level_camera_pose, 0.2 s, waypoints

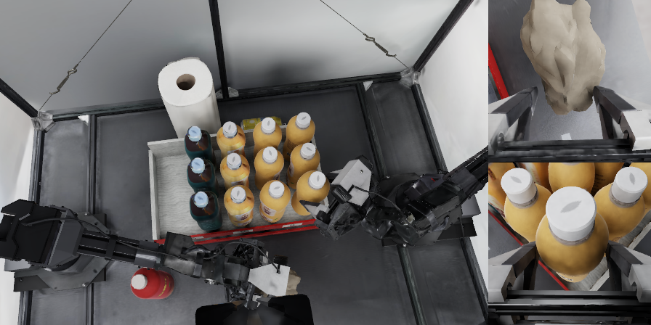R 135 766 217, -60 63 49, 63 0 77, 67. L 26 892 39, 42 90 -6, -18 1 -98, 58. Camera 1062, -2 94 34, 100 2 0
R534692304440563549563500577067 L506723260542590494482501402058

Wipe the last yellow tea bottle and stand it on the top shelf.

R534702305442563551565498576026 L503746263496600501484501401017
